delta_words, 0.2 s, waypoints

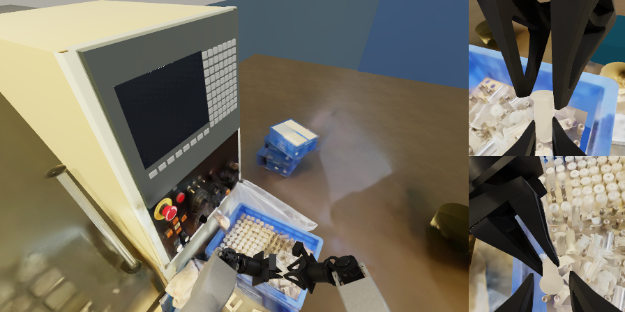R 165 825 343, -69 67 28, 55 23 81, 31. L 137 851 349, 88 47 -4, -11 12 -99, 14. Base. Camera 1049, -2 65 76, 100 3 0

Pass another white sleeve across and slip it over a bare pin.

R left 2 down 2 tipaway 0 close 5 L right 0 close 6 B500500500
